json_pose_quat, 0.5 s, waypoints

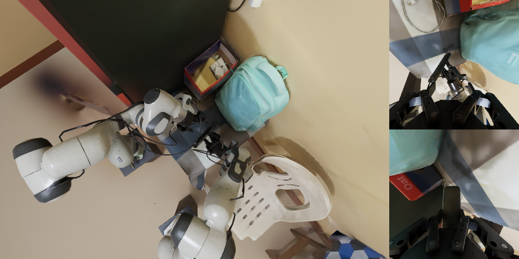R 410 85 141, -10 88 -46, -60 -43 -68, 52. L 394 132 329, 32 -46 -83, 89 -14 43, 88. Camera 293 29 1317, 7 11 -99, 81 -58 0
{"right": {"position": [0.410, 0.085, 0.141], "rotation": [0.477, -0.819, 0.245, 0.206], "gripper": 0.052}, "left": {"position": [0.394, 0.132, 0.329], "rotation": [0.294, 0.756, 0.584, -0.016], "gripper": 0.088}}

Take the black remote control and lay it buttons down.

{"right": {"position": [0.403, 0.105, 0.111], "rotation": [0.307, -0.939, 0.144, 0.048], "gripper": 0.012}, "left": {"position": [0.404, 0.181, 0.371], "rotation": [0.262, 0.770, 0.583, -0.002]}}
